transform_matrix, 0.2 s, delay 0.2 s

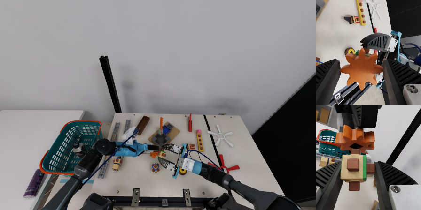R 197 -1 218, 38 93 -1, 84 -34 42, 43. L 193 42 253, 24 -80 -54, -23 -59 77, 60. Camera -87 36 853, 70 -2 -71, 1 -100 3
right matrix: -0.384 0.843 0.376 0.197 0.165 -0.338 0.927 -0.001 0.908 0.418 -0.009 0.218; gripper: 0.043
left matrix: 0.942 -0.234 0.242 0.193 0.059 -0.593 -0.803 0.042 0.332 0.770 -0.545 0.253; gripper: 0.060

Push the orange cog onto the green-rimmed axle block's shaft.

right gripper: 0.000
left matrix: 0.944 -0.226 0.242 0.195 0.064 -0.593 -0.803 0.040 0.324 0.773 -0.545 0.248; gripper: 0.019
